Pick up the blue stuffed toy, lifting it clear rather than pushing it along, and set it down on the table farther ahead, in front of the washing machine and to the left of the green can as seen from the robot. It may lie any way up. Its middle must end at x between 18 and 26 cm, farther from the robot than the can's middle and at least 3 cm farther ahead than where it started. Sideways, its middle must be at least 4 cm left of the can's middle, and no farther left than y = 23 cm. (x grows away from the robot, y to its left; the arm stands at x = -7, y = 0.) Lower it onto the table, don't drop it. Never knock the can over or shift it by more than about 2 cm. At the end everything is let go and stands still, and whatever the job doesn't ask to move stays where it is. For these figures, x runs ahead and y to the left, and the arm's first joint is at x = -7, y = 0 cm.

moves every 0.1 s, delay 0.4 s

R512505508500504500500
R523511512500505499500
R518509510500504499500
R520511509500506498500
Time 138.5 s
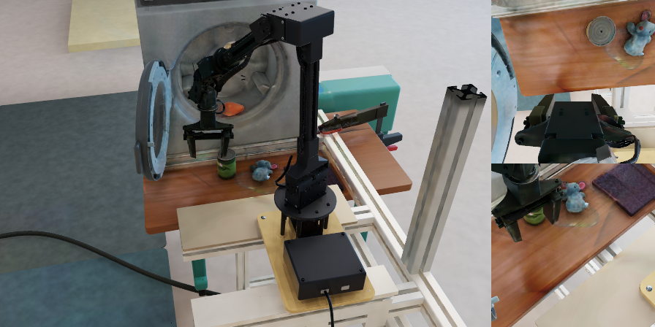C538 R480648451496599490401495490049

R524513514502509498500
R524513512501509498500
R525514513501512497500
R525515513501514497500
R517511507500509498500
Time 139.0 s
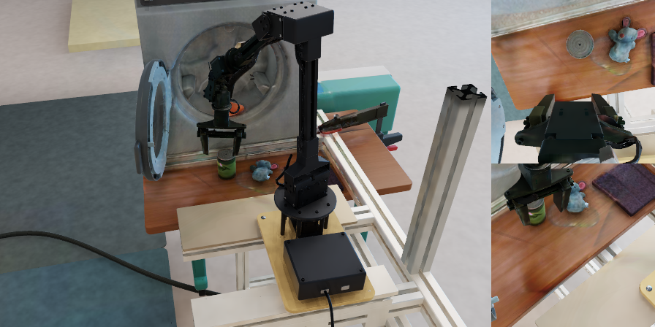C538 R487651457494600492400495502049

R514510506500509498500
R514511506501510498500
R514511506501509498500
R511509504501507498500
R509508503501504498500
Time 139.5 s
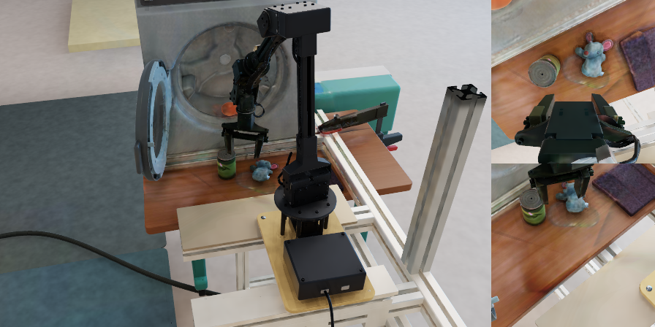C538 R498657464496600495403497523049

R506507502500502499500
R505507501500502499500
R504506501500502499500
R504505502501502499500
R504506502501502499500
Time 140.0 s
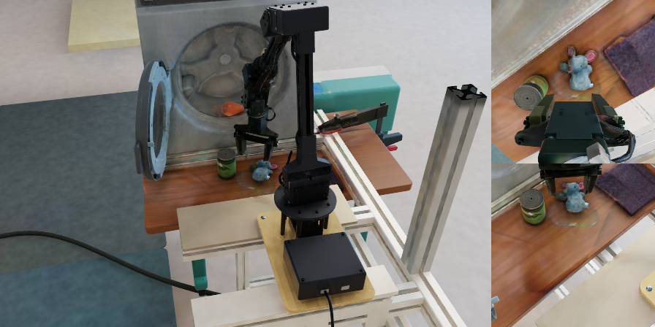C538 R504661468497600498407498538049

R503505501
R501503499
R500501498
hold
hold
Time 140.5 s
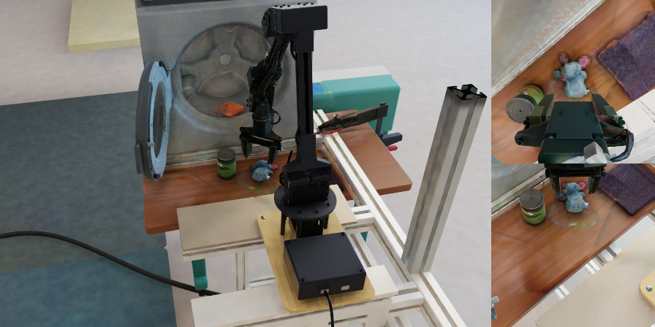C538 R506664469497600498410498544049

hold
hold
hold
R500509500
R500519499
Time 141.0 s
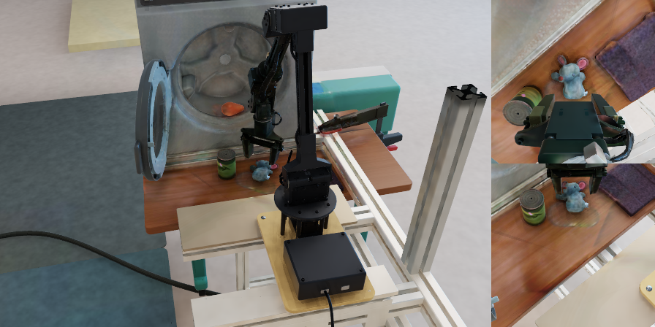C538 R507664469498600498410499544049

R501524497
R501523497
R501519497
R501515497
R501511498
R500510498
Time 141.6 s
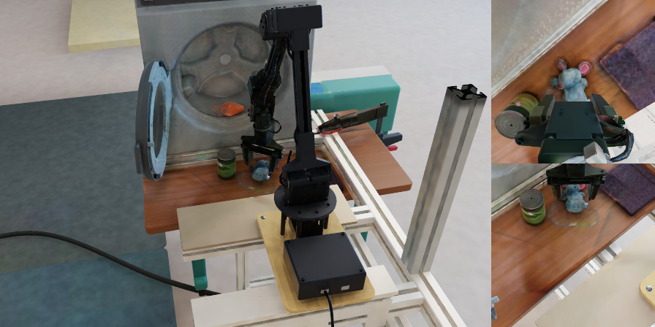C538 R507671470498600500410498544049

R500505499499501500494
R501502499499501500494
R500501499500500500488
R500500500500500500488
R500500500500500500488
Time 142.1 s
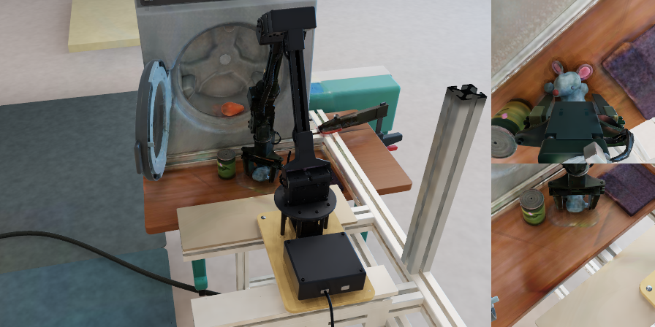C538 R507677469498600499410499544048

R500500499500500500488
R500501499499500500488
R500500500500500500488
R500500500500500500494
R500500499500500500494
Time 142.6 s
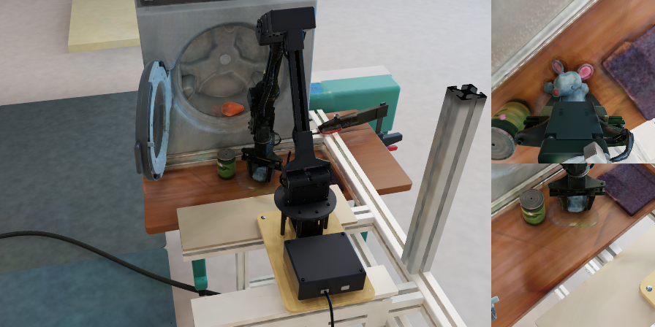C538 R507677469498600499410499544032

R500493500500500500494
R500486500500500500504
R500476501
R500469502
R500465502
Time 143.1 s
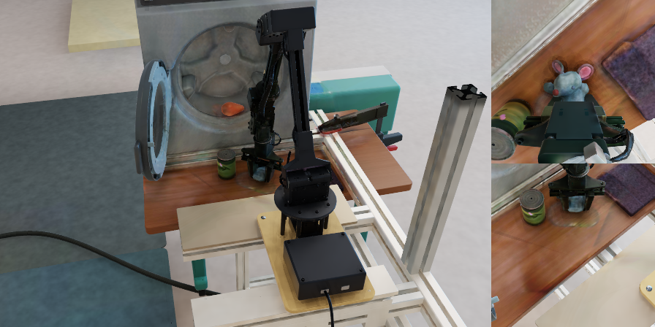C538 R507677469498600499410499544028

R500461502
R500474502
R499490502
hold
hold
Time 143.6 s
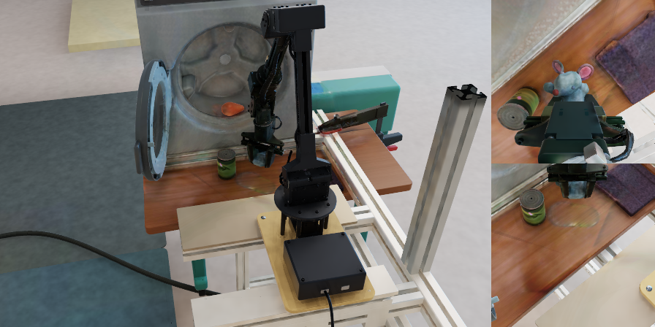C538 R507665468498600497410500544028

hold
R487497494503497501500
R473495488506494502500
R475494490506495502500
R471496488509491504500
R468498487512489506500
R475498488509491505500
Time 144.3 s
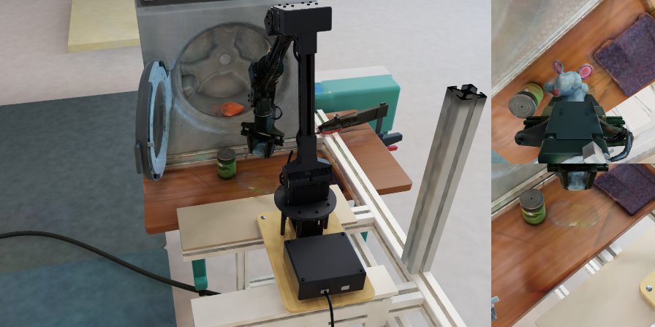C538 R506660468497600500410497544028

R478501490509491505500
R476503491512489507500
R476505490513487508500
R478505492514487508500
R482506494514487507500
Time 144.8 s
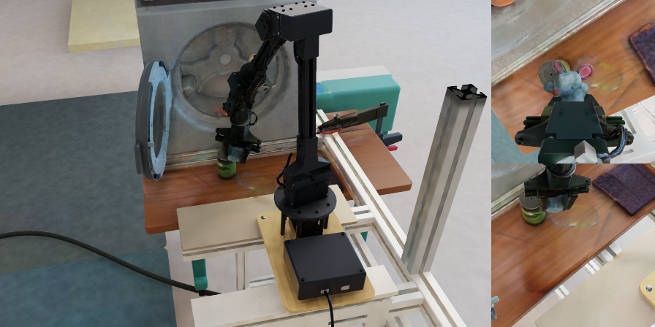C538 R493659463489598515406485530028

R483508494513486507500
R485510495513488506500
R486510497514488506500
R487510498515489505500
R488511499515489504500
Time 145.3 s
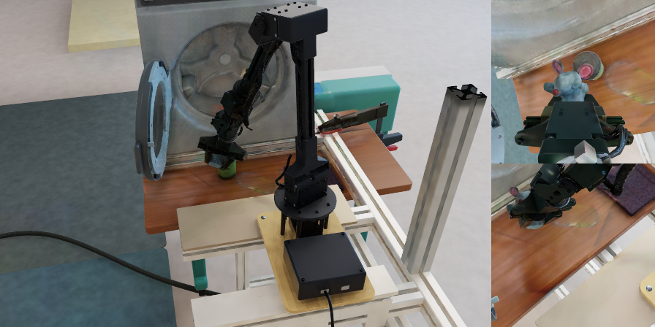C538 R483660461473590534406468509028

R487512501514490504500
R488512503515490504500
R487511506516491503500
R486511508517492503500
R483511511511494502500
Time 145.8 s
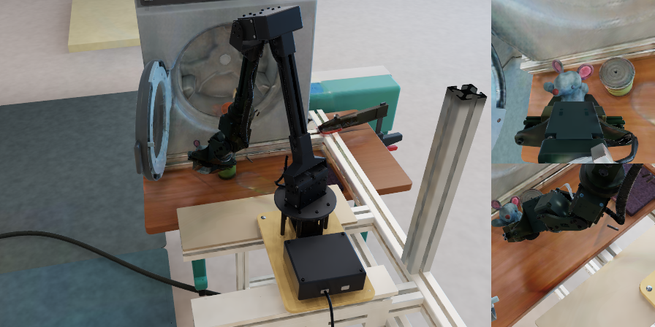C538 R475664462454572552411460477028

R483510513505496500500
R484506513504498500500
R490504508503499501500
R492504506
R492503506
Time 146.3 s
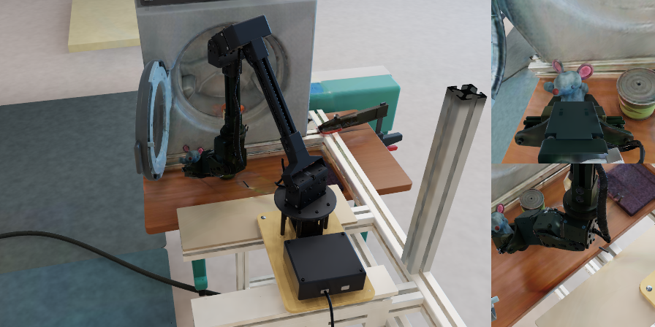C538 R469669466444556561417464458028

R492502507
R494503505
R495502504
R495503504
R495504505
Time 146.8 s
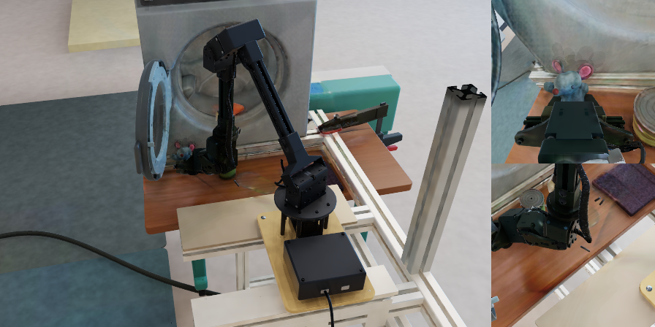C538 R464670470442553562418464455028

R495503505
R497501504
R497499503
R498499502
R498498503
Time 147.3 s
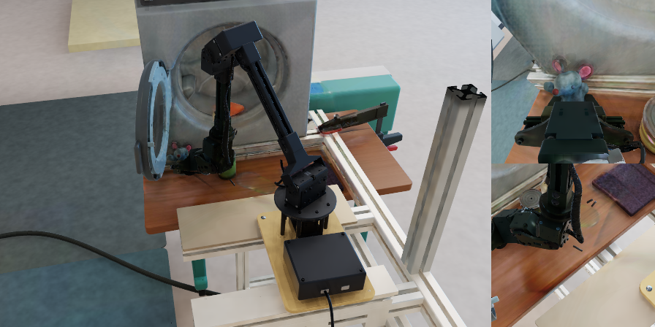C538 R462672472443554561418464455028

R498497503
R498498502
R498499502
R498498501
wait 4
R500499501500500500517
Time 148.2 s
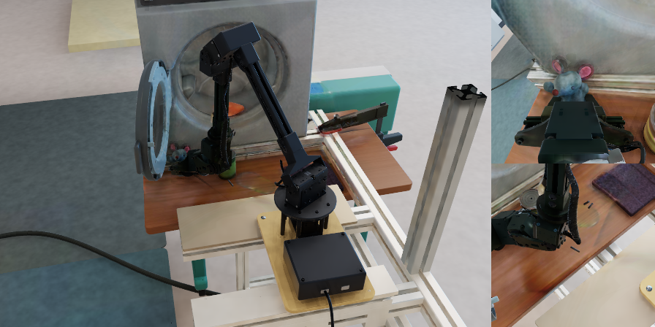C538 R461673472442554561418464455028

R500500501500500500517
R500500499500500499511
R502502498
R502501498
R502502499
hold
R507497492
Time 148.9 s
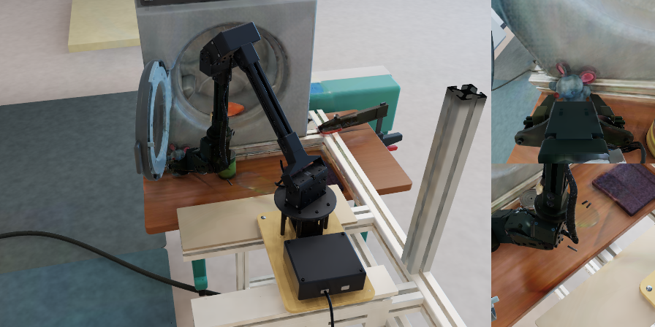C538 R460672473442553561419465453043

R514494484
R520489478498500499500
R523487476497500498500
R517488482
R514489486495500495500
R516489485489500490500
R515486487488500489500
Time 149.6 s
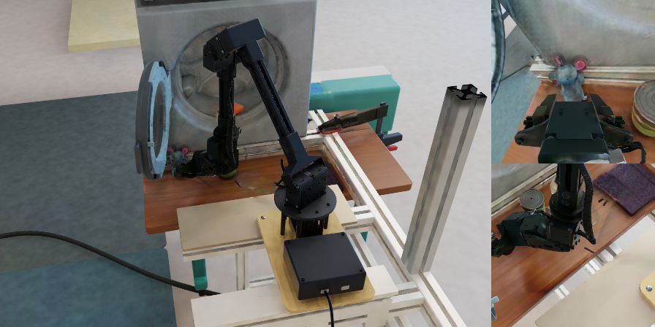C538 R466670467443557560418466454044

R513486491489501489500
R510486494489500489500
R510486496489500488500
R509484503489501488505
R507482510490501489505
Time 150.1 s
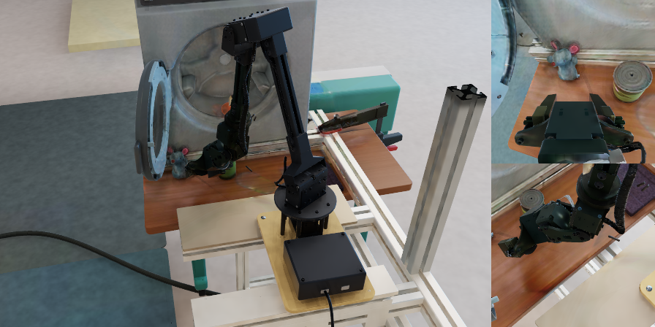C538 R473665459453573549413471459044

R503487510495501494500
R500494507
hold
hold
hold
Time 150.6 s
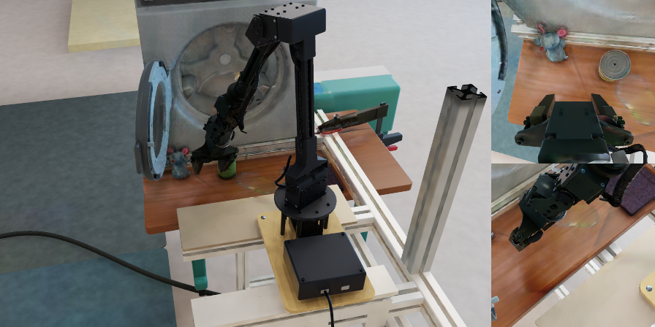C538 R479660456472591530408483464048

hold
hold
hold
hold
hold
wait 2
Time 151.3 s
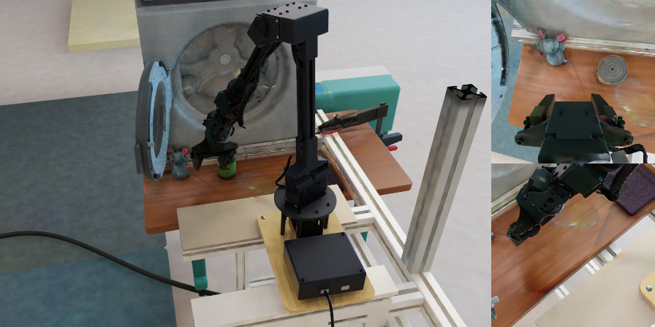C538 R479659457472591530408483464048

hold
hold
hold
hold
hold
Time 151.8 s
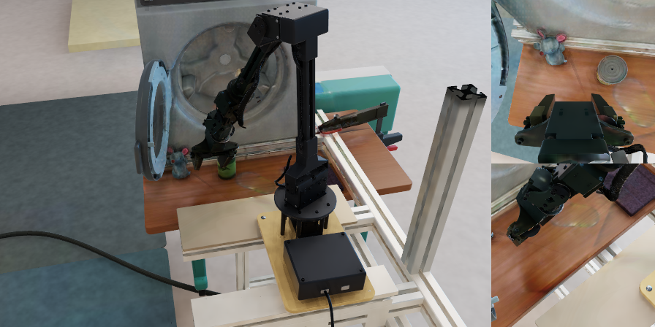C538 R479659457472591530408484464048

done
